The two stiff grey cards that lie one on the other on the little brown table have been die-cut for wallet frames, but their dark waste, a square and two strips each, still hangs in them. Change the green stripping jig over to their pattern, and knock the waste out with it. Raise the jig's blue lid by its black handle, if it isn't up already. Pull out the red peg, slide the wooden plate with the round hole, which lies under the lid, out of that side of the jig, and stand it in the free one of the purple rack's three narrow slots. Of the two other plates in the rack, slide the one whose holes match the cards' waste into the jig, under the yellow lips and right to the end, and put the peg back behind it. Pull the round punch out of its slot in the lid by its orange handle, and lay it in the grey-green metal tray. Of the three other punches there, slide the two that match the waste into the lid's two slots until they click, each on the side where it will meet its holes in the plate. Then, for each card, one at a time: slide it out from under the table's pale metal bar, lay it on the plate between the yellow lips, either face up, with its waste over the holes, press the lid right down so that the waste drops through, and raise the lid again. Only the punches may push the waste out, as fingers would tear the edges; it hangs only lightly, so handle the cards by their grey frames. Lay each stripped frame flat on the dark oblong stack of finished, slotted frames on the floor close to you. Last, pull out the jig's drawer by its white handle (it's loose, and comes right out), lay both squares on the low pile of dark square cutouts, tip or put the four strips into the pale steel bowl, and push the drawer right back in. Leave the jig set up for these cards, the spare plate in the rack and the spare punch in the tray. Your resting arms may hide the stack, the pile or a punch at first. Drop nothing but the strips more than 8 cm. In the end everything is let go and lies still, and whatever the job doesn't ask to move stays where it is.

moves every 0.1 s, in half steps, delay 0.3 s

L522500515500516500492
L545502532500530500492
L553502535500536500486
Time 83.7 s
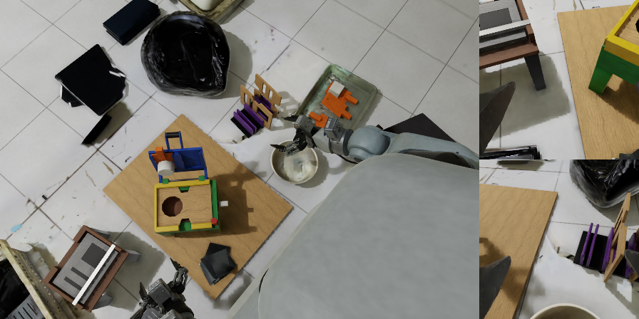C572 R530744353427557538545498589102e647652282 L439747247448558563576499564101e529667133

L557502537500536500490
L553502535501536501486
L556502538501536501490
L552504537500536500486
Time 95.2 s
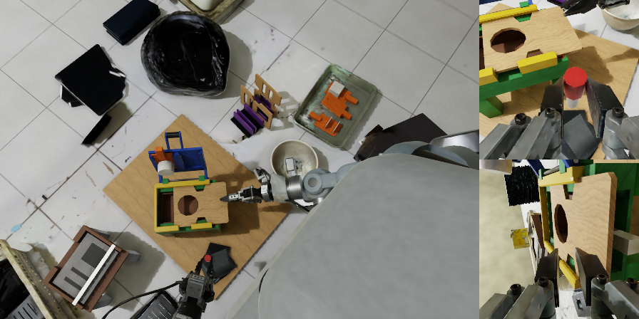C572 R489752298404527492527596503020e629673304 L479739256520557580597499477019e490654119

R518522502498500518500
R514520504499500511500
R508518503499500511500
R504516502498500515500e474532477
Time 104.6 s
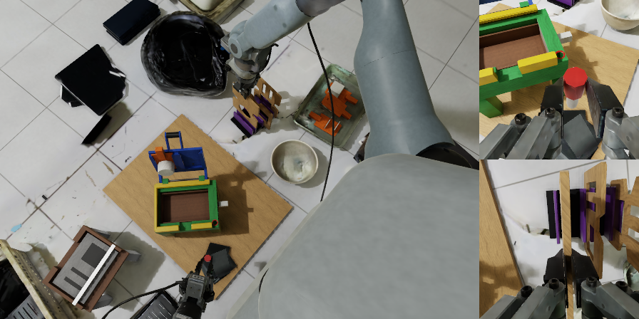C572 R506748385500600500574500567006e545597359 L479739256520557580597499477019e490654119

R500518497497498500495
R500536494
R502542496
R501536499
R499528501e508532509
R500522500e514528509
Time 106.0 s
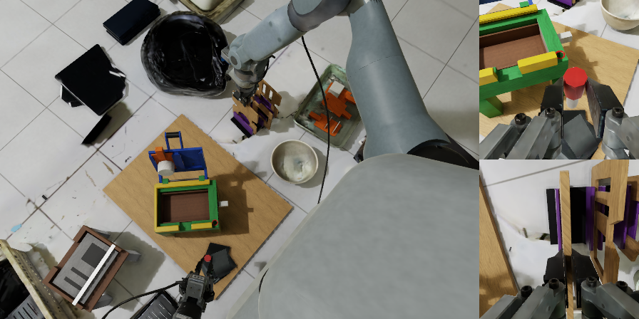C572 R506762385500600499574500568006e544608361 L479739256520557580597499477019e490654119

R499500501500500500522
R501500499500500500506
hold
hold
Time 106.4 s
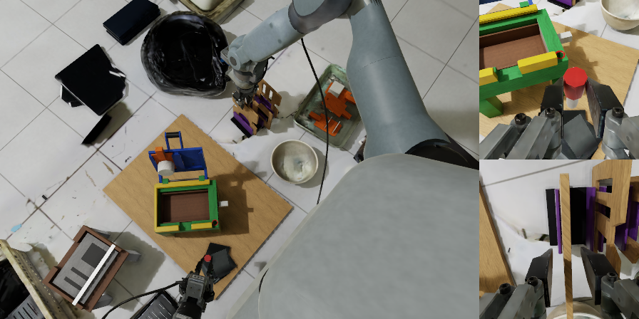C572 R506762385500600499574500568033e545609361 L479739256520557580597499477019e490654119

hold
R501464499
R501426499
R504424507504500504500
R511444506505500506500
R539462508511500509500
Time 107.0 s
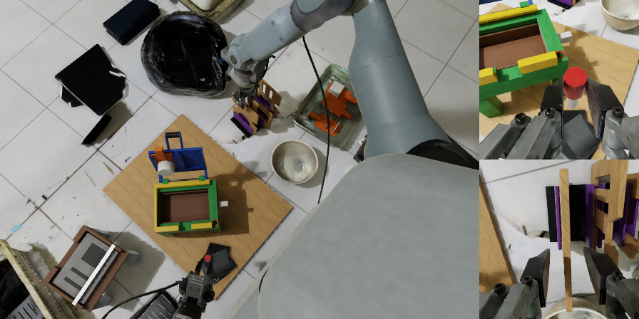C572 R506756385501600499574500568033e548605361 L479739256520557580597499477019e490654119

R552468516518500517500
R566472511520502520500e618472499
R567474509520502520500
R550480501513500515500
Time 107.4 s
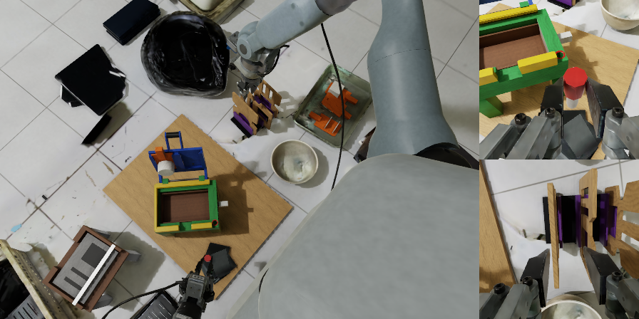C572 R511746389492599509574500568033e561596361 L479739256520557580597499477019e490654119

R551482503516500515500
R559478509522500521500
R551488497513502515500
R547494490515502516500
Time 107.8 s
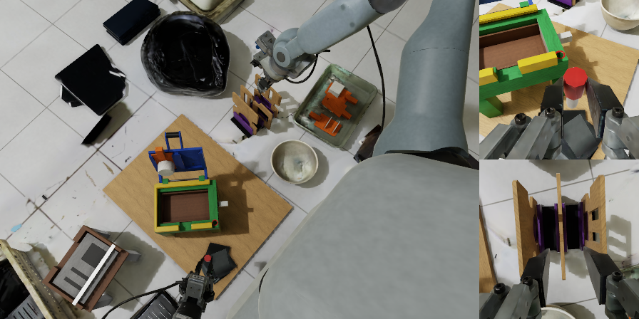C572 R522741393479595524573500568033e582593359 L479739256520557580597499477019e490654119

R551490494526500523500
R570508470523504522500e591534470
R560516457523502522500e572542476
R550528447522502521500
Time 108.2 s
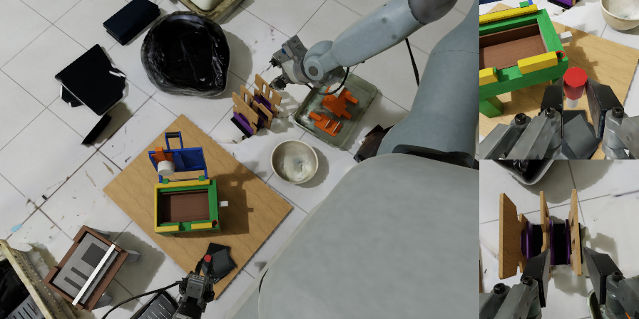C572 R533738394465585539574499568033e599595355 L479739256520557580597499477019e490654119

R546538437519502518500
R534534448511502512500
R525538450512502513500
R514538455522500521500e630638378
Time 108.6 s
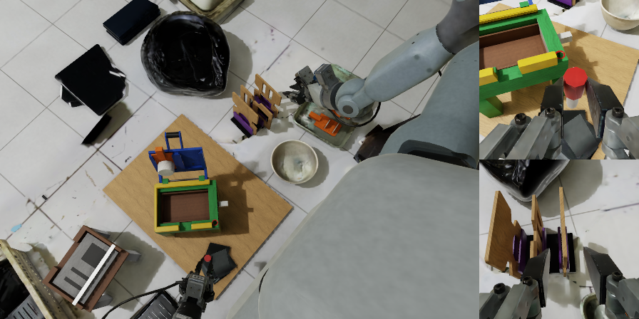C572 R542741385452569554574499567033e616608347 L479739256520557580597499477019e490654119

R530544462515506514500
R513544472516504515500
R494548476524500521500
R493570477520502520500e520650367
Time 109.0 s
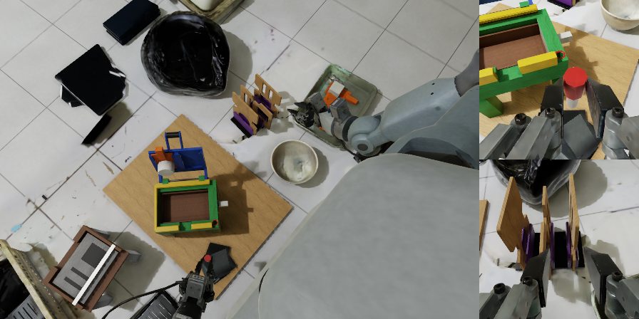C572 R547749375446558561574500567033e634631330 L479739256520557580597499477019e490654119

R481570493522502518500e490644378
R490540509515504511500
R488538511509504508500
R475534509512500511500e466576442
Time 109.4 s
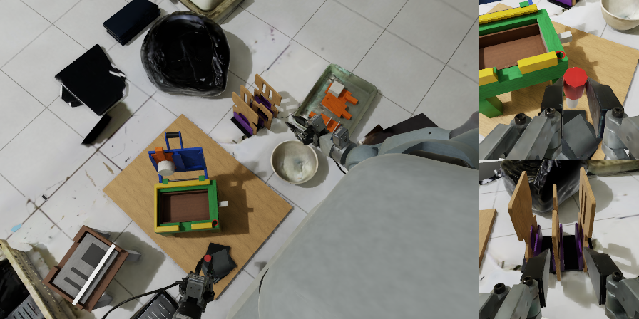C572 R542759370437537568573500568033e639655308 L479739256520557580597499477019e490654119

R477542502511500509500e463578434
R491532511508502506500
R491518516505502503500
R488512516e480530472
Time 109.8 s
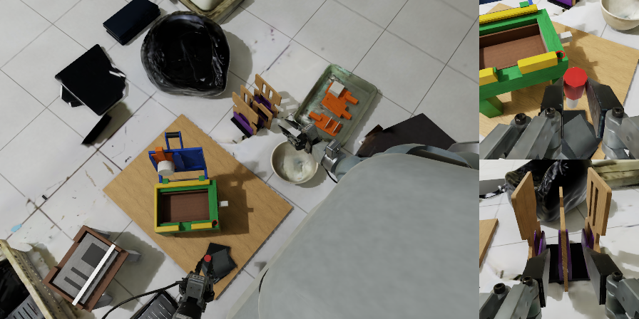C572 R538767370435528571574500568033e634670296 L479739256520557580597499477019e490654119

R487510509e482528465
R494506514
R494506514503500500500
R488506511e481522479
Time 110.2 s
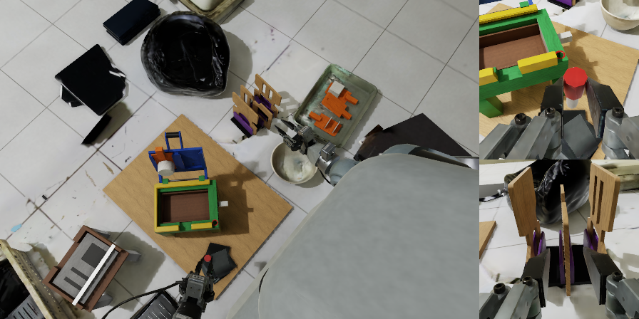C572 R535770372435525572574500567033e629678290 L479739256520557580597499477019e490654119

R490508509e480524472
R498504510
R500500508
hold
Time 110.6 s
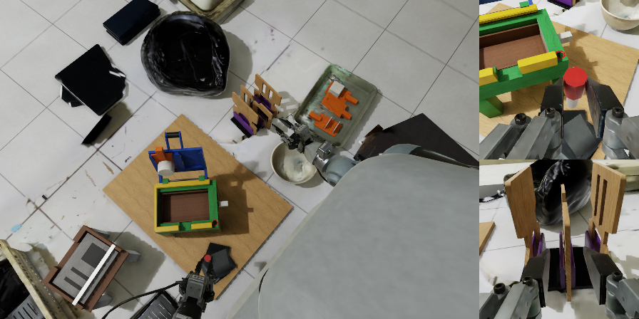C572 R533771374435524572574499567033e627681287 L479739256520557580597499477019e490654119

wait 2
R488506511
R480510520
R478508523
R482508516e475522484
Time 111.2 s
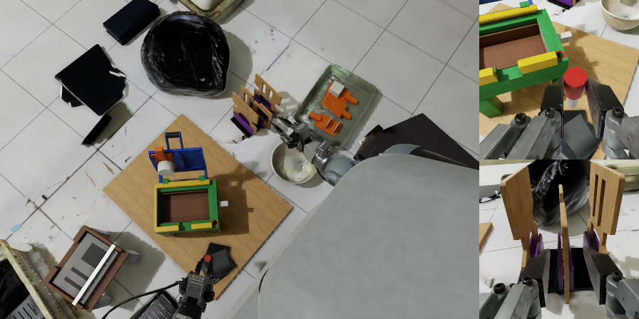C572 R533771376435524572574499567033e625683286 L479739256520557580597499477019e490654119

R485508511e476522479
R495504515
R493502517
R491504511
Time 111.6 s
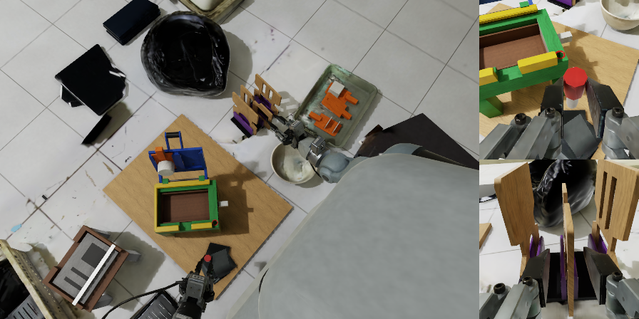C572 R529773379435524572574499567033e621686286 L479739256520557580597499477019e490654119

R490504509e482514489
R491506508e481516485
R500502508501500501467
R503500506501500501467
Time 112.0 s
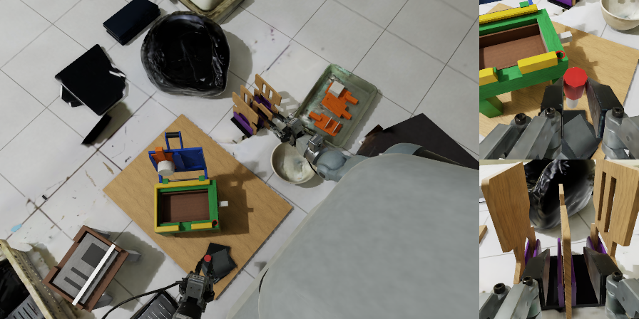C572 R527774382435524572574499568033e618688285 L479739256520557580597499477019e490654119

R501502501500500500479
R500500500500500500495
R500500500500500500495
R500500500500500500495
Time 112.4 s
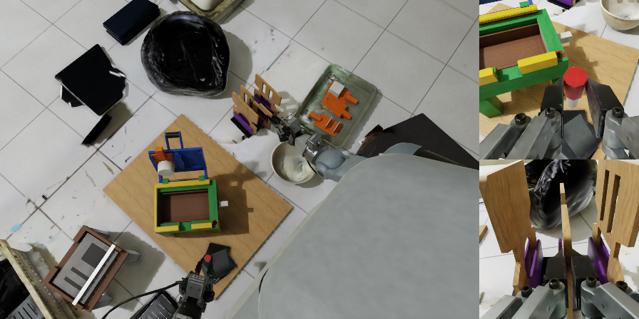C572 R527774383434523572574499568006e618689283 L479739256520557580597499477019e490654119

R500466500
R500432500
R499418499
R499424496
R508444488e530474473
R514458480e526478469
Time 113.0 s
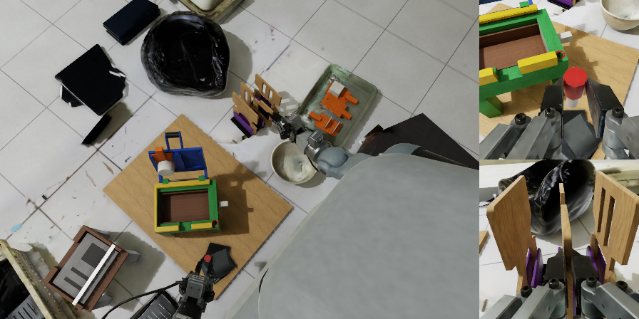C572 R527764383435524572574499567006e622685282 L479739256520557580597499477019e490654119

R532470463
R542472451
R544478450
R542478451
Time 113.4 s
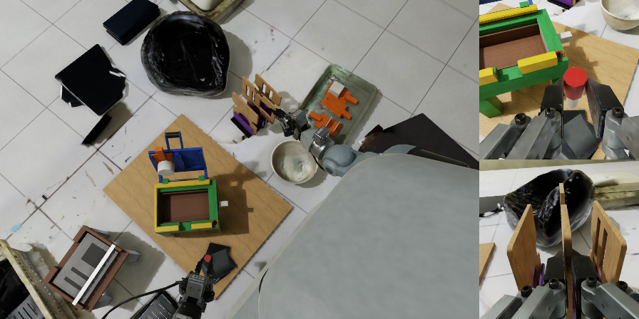C572 R530755379435523572574499567006e629679277 L479739256520557580597499477019e490654119

R544476450e527462449
R548476446e524460443
R532484466
R530484468
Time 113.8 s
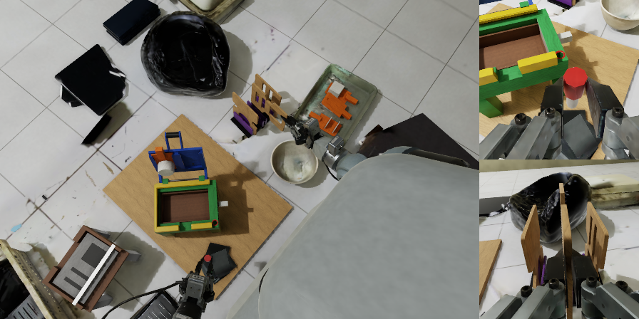C572 R539751369434523572574499568006e635672270 L479739256520557580597499477019e490654119

R535476455
R544480447e514460444
R536482444490496504495e516454448
R531482442484494506495
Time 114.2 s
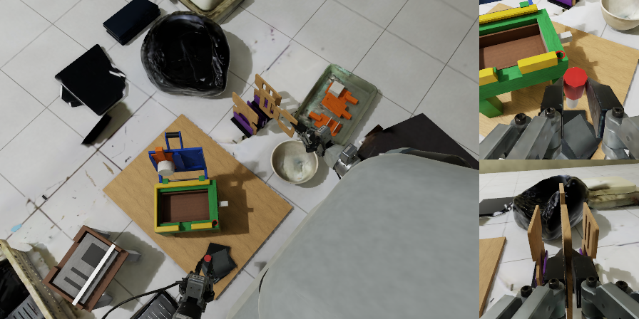C572 R547747361435523572574499567006e639664262 L479739256520557580597499477019e490654119

R517486441477490507495
R502494442471486510495
R490496450470484511495e519462510
R487500455468484510495e514472509
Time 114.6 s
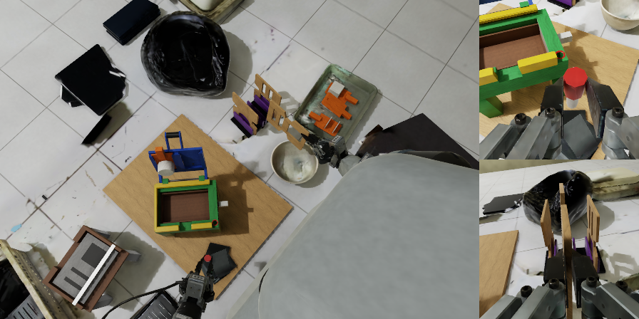C572 R553745349431529566571510570006e643655257 L479739256520557580597499477019e490654119

R488498463470486511495
R485500462470486511495
R484504461470486511495
R484502461470484511495
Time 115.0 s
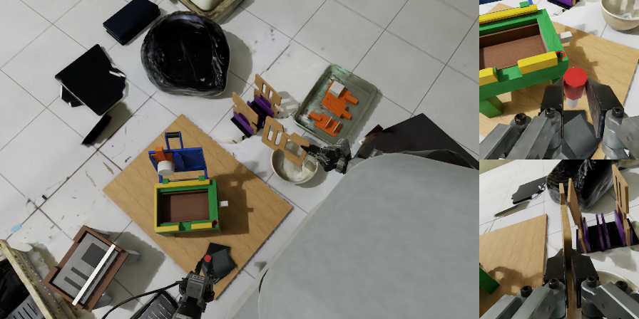C572 R550745339421536550561533572006e648648261 L479739256520557580597499477019e490654119

R485506460468484510495
R487508458468486510495
R485506460467486511495
R485506462467486511495
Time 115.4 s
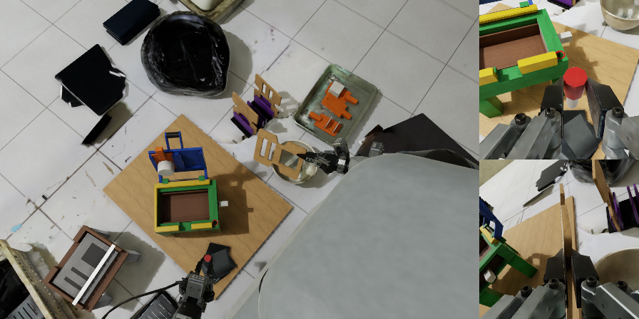C572 R547746332414539532550554568006e650645269 L479739256520557580597499477019e490654119

R482506465470486511495
R481508464470486511495
R479508468470486511495
R478510469470486511495
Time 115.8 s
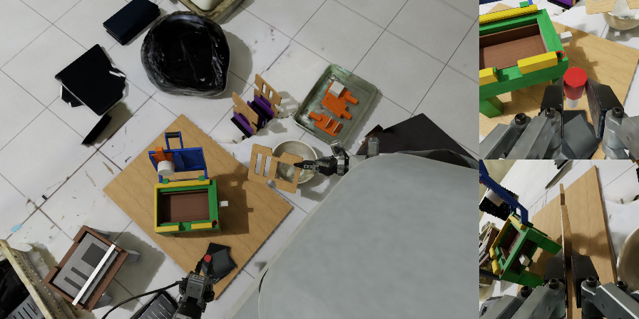C572 R543747324408537514538573557006e650646277 L479739256520557580597499477019e490654119

R475510472467486511495
R473510473467486511495
R470508479470486511495
R469510480470486511495
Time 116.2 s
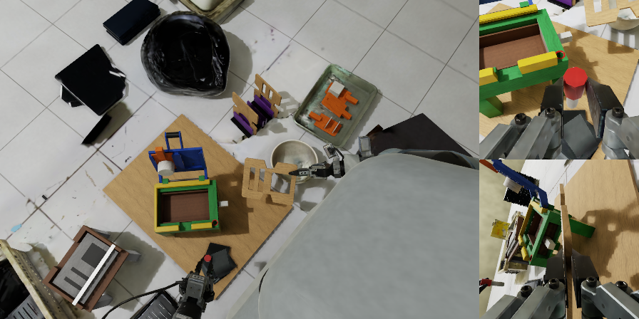C572 R539748317405530496526588540006e647651285 L479739256520557580597499477019e490654119

R463512485470486511495
R460514488470486511495
R455514492471486513495
R455518492474488510495
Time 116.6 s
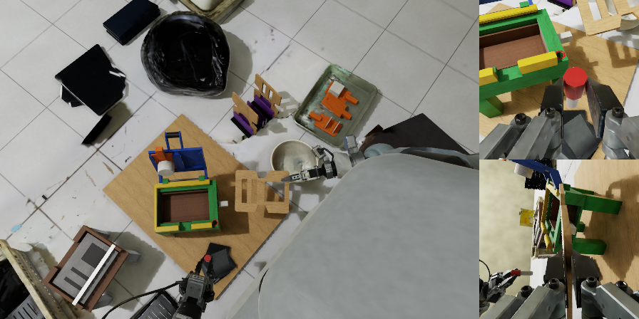C572 R532750312404519480515597521006e641661293 L479739256520557580597499477019e490654119

R463516495481492506495
R473516497491496505495e470524532
R479516497e477514531
R483516493499498501495
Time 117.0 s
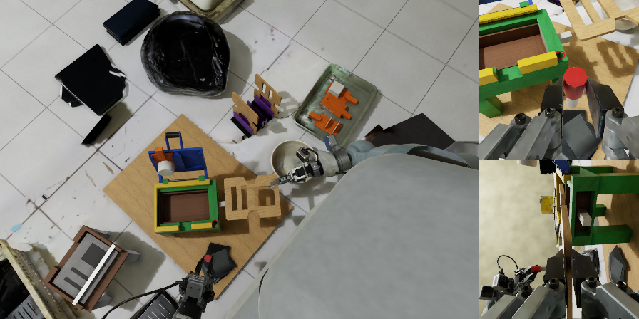C572 R524752310405508470507600504006e633671298 L479739256520557580597499477019e490654119

R485510495
R486508496497500503495
R489508497e483508520
R489510497499498501495e484506525
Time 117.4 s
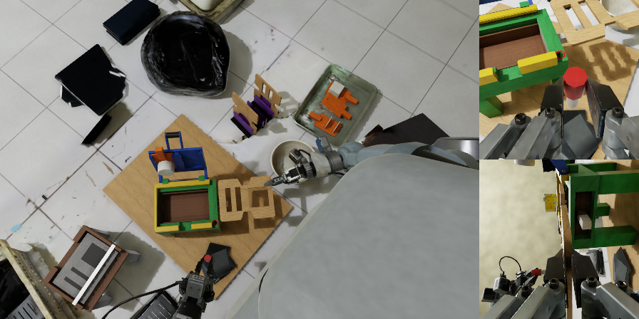C572 R520755310405505469505600502006e628675302 L479739256520557580597499477019e490654119

R490510495499496501495
R493506498
R497504497
hold
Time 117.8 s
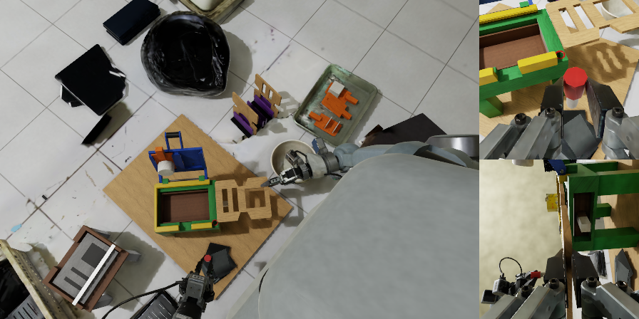C572 R517756310405503468503600501006e626676304 L479739256520557580597499477019e490654119

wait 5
R499504499
R495510497501502501495
R495512497
R492510497
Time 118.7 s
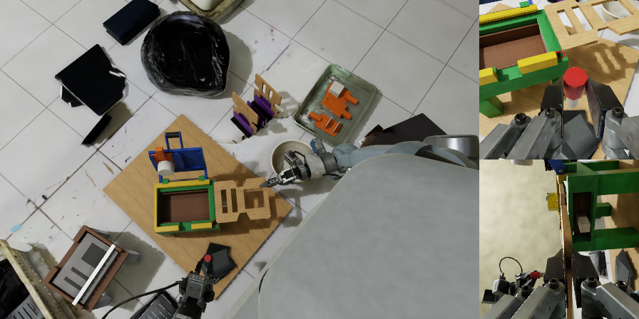C572 R517757309405503468503600501006e624678304 L479739256520557580597499477019e490654119

R489508499e488504514
R490506501e489502518
R492504500
R489502499
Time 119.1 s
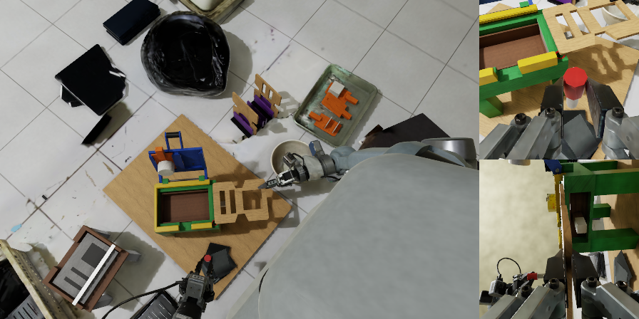C572 R515759309405502469502600501006e623679304 L479739256520557580597499477019e490654119

R486502499500500500495
R485502498
R486502499
R486500499e491502514
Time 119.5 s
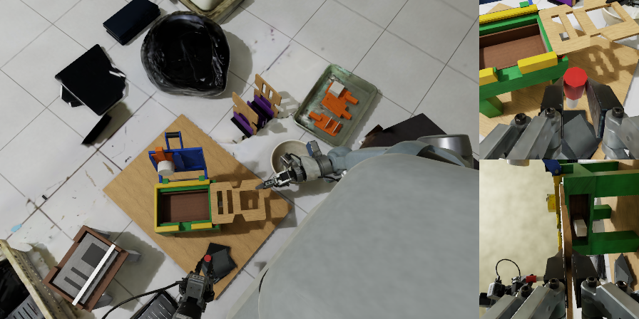C572 R513759308405502469502600501006e622680306 L479739256520557580597499477019e490654119

R492500500e494498514
hold
hold
hold
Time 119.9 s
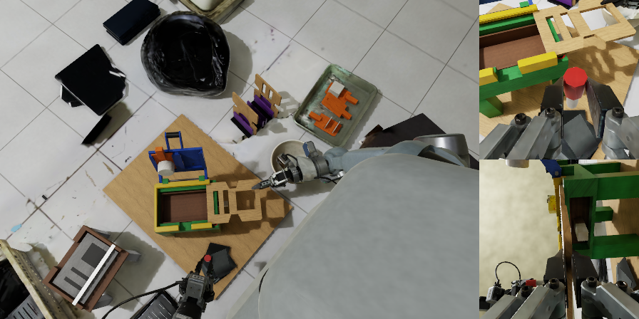C572 R510759308405502469502600501006e620680306 L479739256520557580597499477019e490654119

R480502499500500503495
R459504496
R448502496
R448502496500500503495
R442502495
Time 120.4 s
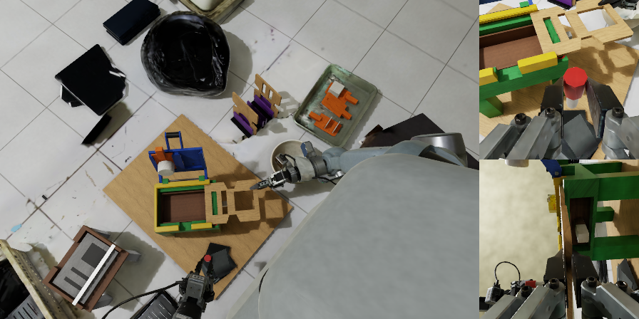C572 R506759308405501469501600501006e618682307 L479739256520557580597499477019e490654119

R445502496
R453500496
R475498499e488502514
R480500499e488500516
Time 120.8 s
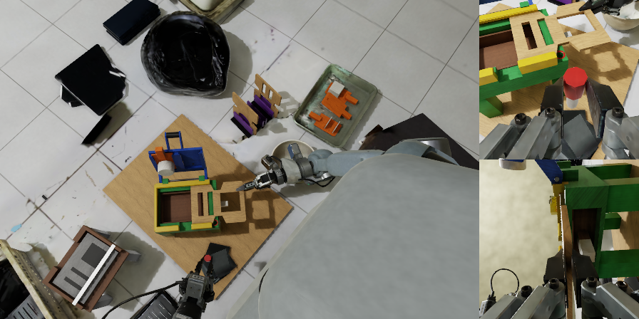C572 R495760307405500469500600501006e613686306 L479739256520557580597499477019e490654119

R478500496
R475500499
R480500499
R483500499
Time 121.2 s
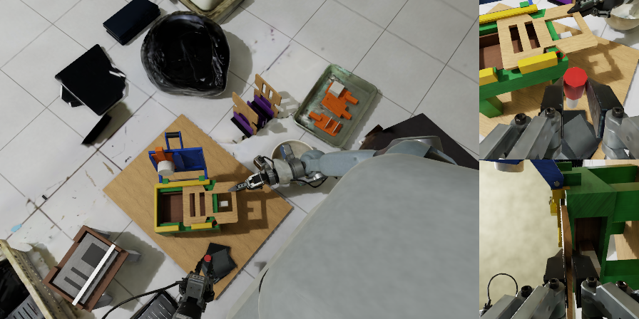C572 R490760306405500469500600501006e610687307 L479739256520557580597499477019e490654119

R486500499
R486500499
R486500499
R489500499e491500514
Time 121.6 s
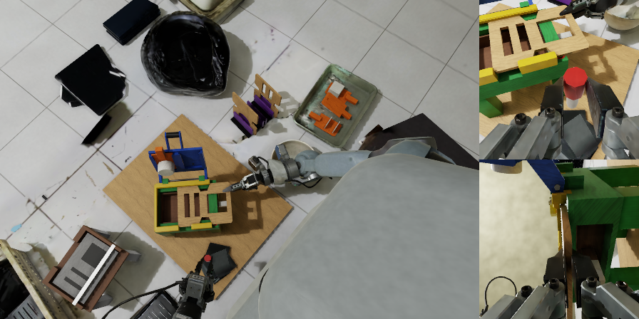C572 R486760306405500469500600501006e608688308 L479739256520557580597499477019e490654119

R494500500e494498514
hold
hold
hold
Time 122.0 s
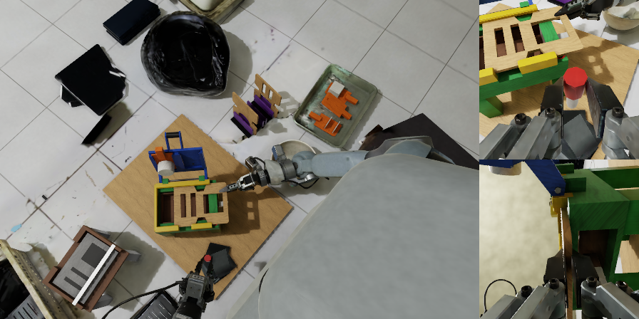C572 R484760306405500469499600501006e607689308 L479739256520557580597499477019e490654119

R500500500500500500514
R500498500500500500513
R501498501500500500510
hold
hold
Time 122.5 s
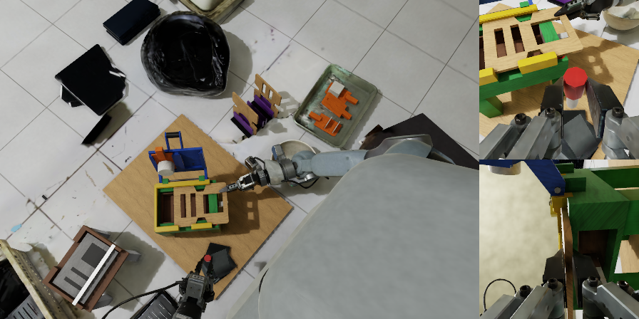C572 R484760306405500469500600501015e607688309 L479739256520557580597499477019e490654119

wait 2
R526498509
R554498519
R552500516502502496500
R533498510503502489500
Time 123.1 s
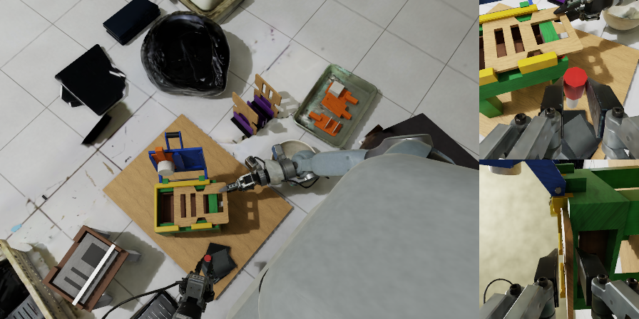C572 R486759306405499469499600501018e608687310 L479739256520557580597499477019e490654119

R511482498507504481500
R500472494509506474500
R488466481507504472491
R480468478509506471491
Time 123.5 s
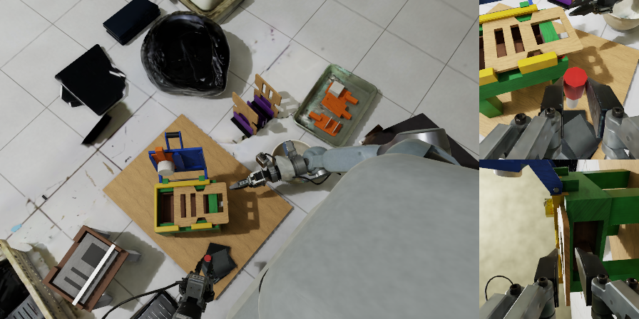C572 R494760310405510471509600504018e616681311 L479739256520557580597499477019e490654119

R476470476509506471494
R474472475507506469500e522466513
R472476477507506469492
R472476474506506471492
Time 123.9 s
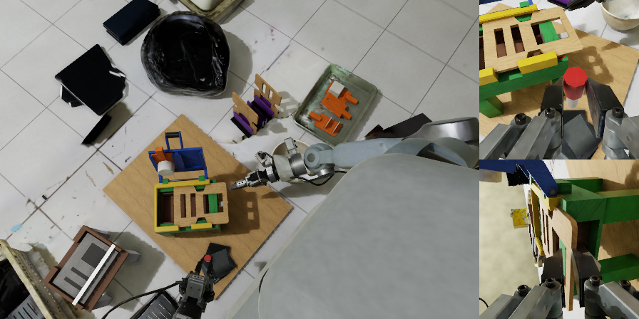C572 R491757307409535477534594509008e626671313 L479739256520557580597499477019e490654119

R470482476506508471500
R469486480507508469500
R464488478506506471500
R463492477506506471500
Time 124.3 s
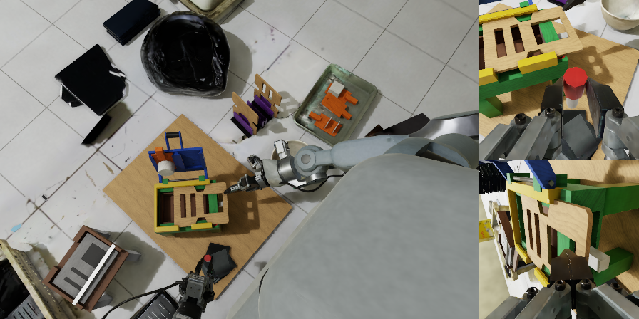C572 R488756303420559485558581511000e626670314 L479739256520557580597499477019e490654119

R463498480506508471500
R463500480504508472500
R460508482504506475500
R456514483503504479500
